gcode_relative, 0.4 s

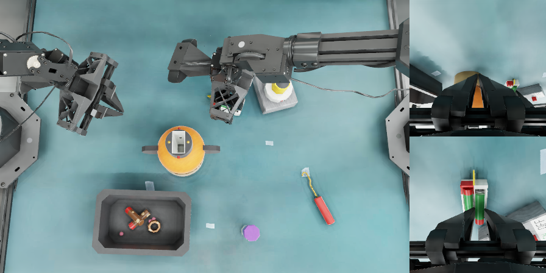R 91 -43 34, -3 -11 -99, 94 -35 1, 12. L 50 201 84, -14 -43 -89, 93 -38 4, 0. Camera -151 35 781, 20 -2 -98, 0 -100 2

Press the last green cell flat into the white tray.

T1 G91 G1 X2.5 Y5.6 Z-0.6 A0.0 B0.0 C0.0 S0.0
T2 G91 G1 X0.0 Y-0.2 Z-0.2 A-0.1 B0.1 C-0.1 S0.0
